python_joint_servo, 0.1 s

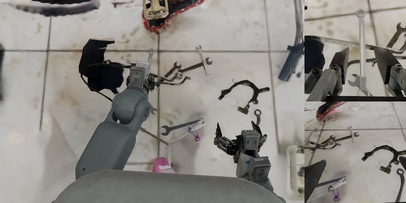R joints -113 74 28 122 12 -14 3, 310 -218 233, 82 9 -57, 12 -99 1, 101. L joints 65 -89 -9 -87 -17 43 -22, 489 69 105, 61 -5 -79, -8 -100 1, 36. Camera 103 15 1196, 25 2 -97, 7 -100 0
right.servo_j([-1.978, 1.286, 0.488, 2.135, 0.206, -0.239, 0.060])
right.gripper.move(0.101)
left.servo_j([1.140, -1.552, -0.162, -1.515, -0.300, 0.748, -0.384])
left.gripper.move(0.036)

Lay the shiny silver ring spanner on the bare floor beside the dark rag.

left.servo_j([1.050, -1.540, -0.103, -1.381, -0.403, 0.709, -0.449])
